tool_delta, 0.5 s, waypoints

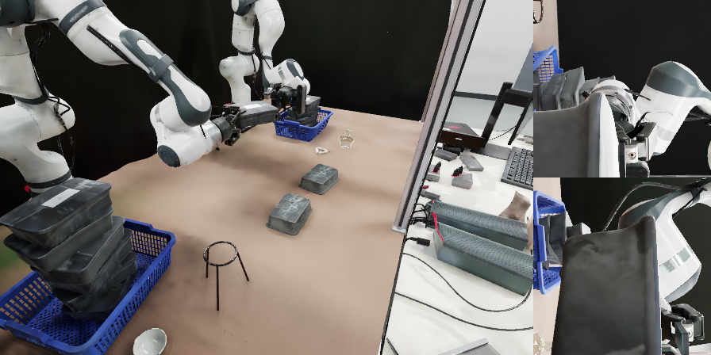R -86 330 960, 48 0 88, 4 -100 -2, 50. L -3 313 1043, -50 0 -87, -1 -100 0, 88. Camera 630, 0 51 86, 100 0 0

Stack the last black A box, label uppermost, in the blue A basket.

R498503502500500497460 L499487495503502499501
